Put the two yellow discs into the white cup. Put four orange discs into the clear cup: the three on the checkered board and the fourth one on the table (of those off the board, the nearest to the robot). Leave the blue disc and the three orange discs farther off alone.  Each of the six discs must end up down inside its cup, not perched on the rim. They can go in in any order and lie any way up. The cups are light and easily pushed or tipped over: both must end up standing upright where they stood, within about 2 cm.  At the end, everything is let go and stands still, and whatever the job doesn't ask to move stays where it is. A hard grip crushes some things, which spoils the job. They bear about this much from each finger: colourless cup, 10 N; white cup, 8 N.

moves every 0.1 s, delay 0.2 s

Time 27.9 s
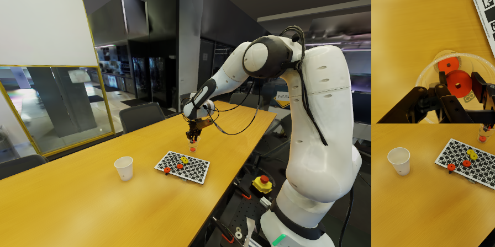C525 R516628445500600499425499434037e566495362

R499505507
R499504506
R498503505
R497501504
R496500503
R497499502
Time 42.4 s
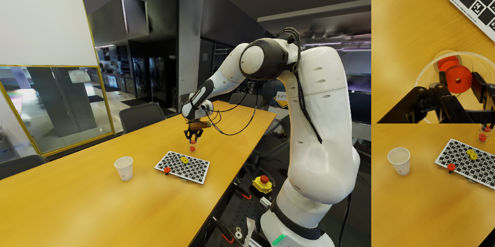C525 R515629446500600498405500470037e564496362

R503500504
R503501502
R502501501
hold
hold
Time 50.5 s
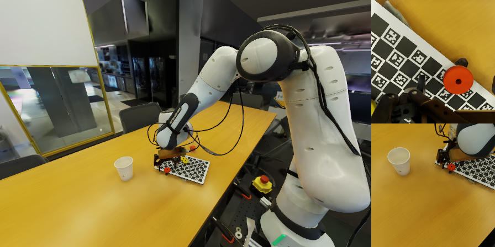C525 R476642391498600493405495470073e550496349

R500499500500500500460
R500499500500500500460
R500499500500500500460
R500499500500500500462
R501499500500500500462
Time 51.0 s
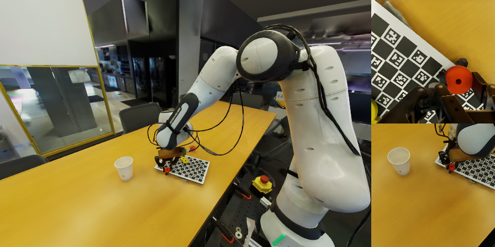C525 R476642391498600493405496470037e550496349

R501500500500500500462
R501500500
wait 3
R501488500
R501476500
R505461506
R510451513
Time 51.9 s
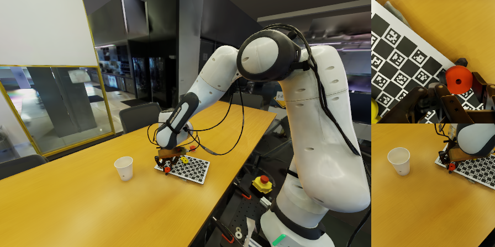C525 R476641391498600493405496470037e551495349

R516454522
R522461528501500500490
R526472532
R528480534502499500490
R528485535
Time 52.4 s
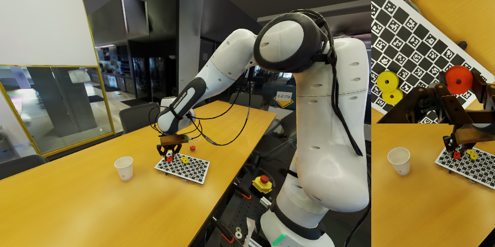C525 R480624398498600494404496471037e559489345

R528487536
R528488537
R528488538502498499490
R526488539
R525488540502498499490
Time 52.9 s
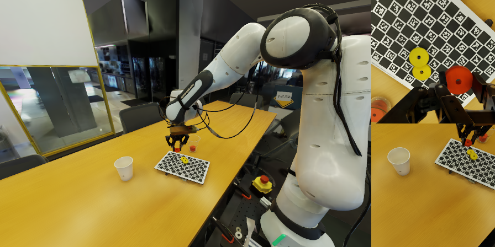C525 R491618411498600495404497471037e564487345

R525488541503498499490
R525488543503498499490
R526489543503498498490
R526489544503498498490
R525491542503498498490
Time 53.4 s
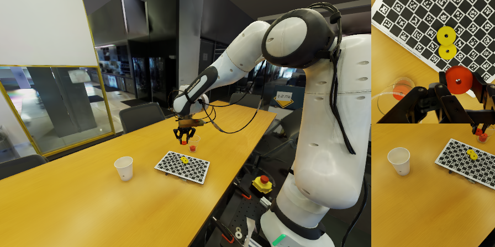C525 R501614424498600497404497472037e567486347

R523493541503498498490
R521498539502497498490
R520501537502497497490
R517507537502497497490
R514512537501498498490
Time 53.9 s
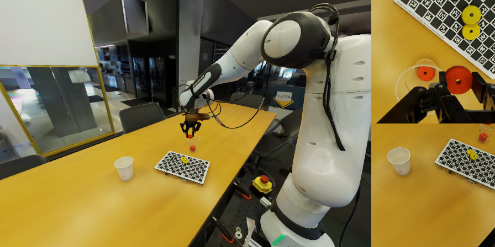C525 R510610436498600498404497472037e569487349

R511518536501498498490
R508522534501498498490
R505526528
R502528524
R500532518
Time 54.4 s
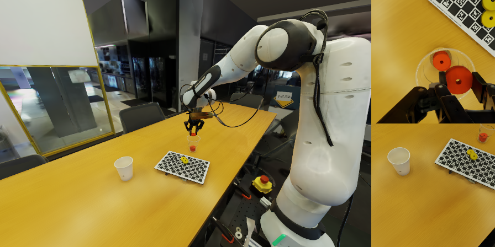C525 R515612443499600499404499471037e569489353

R498533515
R498532513
R498528512
R498525511
R498521510
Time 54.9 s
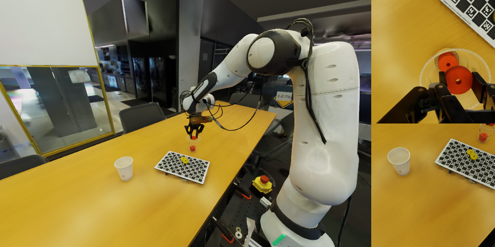C525 R516620445501600498404500471037e566492357

R498519509
R498518508
R499518508
R499519507
R499516507
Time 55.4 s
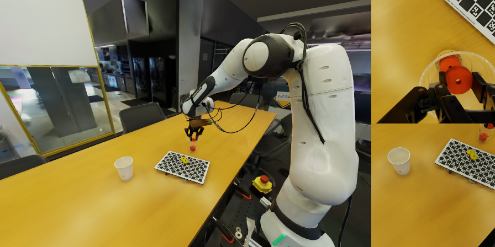C525 R516625445501600498404500471037e565494359

R498514507
R498511507
R498509508
R498509507
R498509507
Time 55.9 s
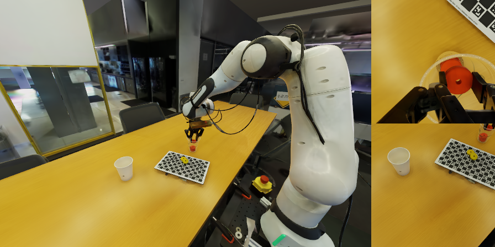C525 R516627445501600498404501471037e564495360

R498508506
R498507504
R498503502
R497500501
R498498501
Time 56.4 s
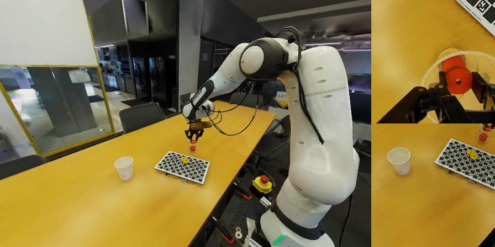C525 R516630447500600500405500470037e564496362

R498498501
R499498501
hold
hold
hold
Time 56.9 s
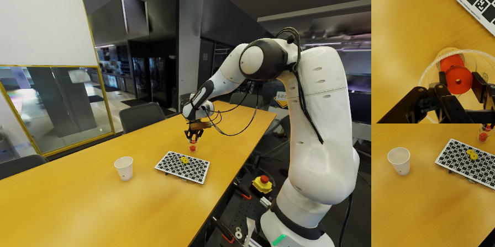C525 R516630447500600500405500470037e564496362

hold
hold
R501500499499500500514
R501500499499500499505
R501500499499500499505
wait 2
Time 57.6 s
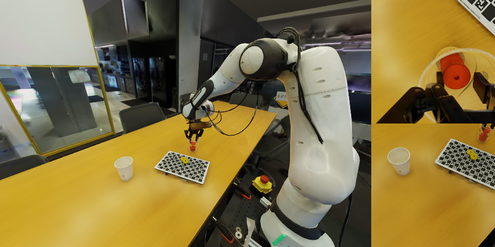C525 R516629447500600500405500470043e564496362

hold
hold
hold
hold
hold
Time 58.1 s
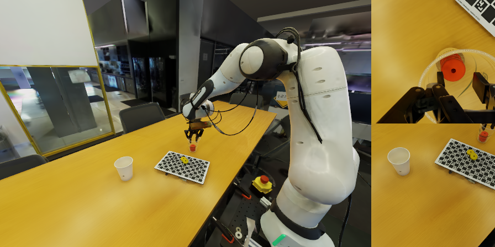C525 R516629447500600499405500470042e564496362

hold
R500488501
R500476501
R499459497500499500500
R499445493500498501500
R495448480500496501500
R492456469500494501500
R488474458499493500500
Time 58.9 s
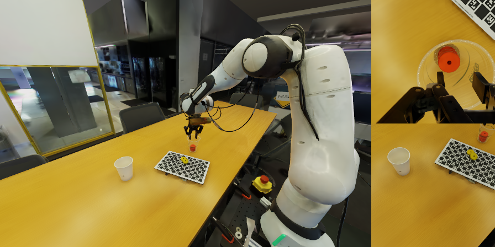C525 R514619448499600498405499469042e565493359

R487490451499493500500
R488502448499493500522
R489508449499493500522
R490512452500494501518
R489514455500494502508
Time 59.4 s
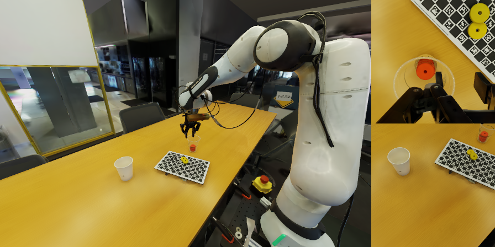C525 R507614433499600494408497461056e567489352

R490519459500495502500
R490523462500495503500
R492527469501496503500
R494528476501497503500
R496528483501497503500
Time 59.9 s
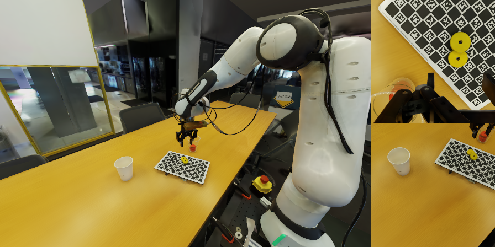C525 R502622420500600492411496454064e566489350

R497520490501498503500
R498517494
R498515496
R498514497
R499513496
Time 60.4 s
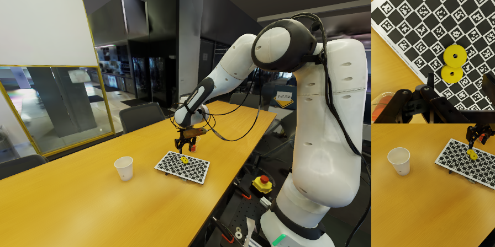C525 R501629416499600492413495451064e564490352

R499513496
R499512496
R499511497
R498511497
R498508497
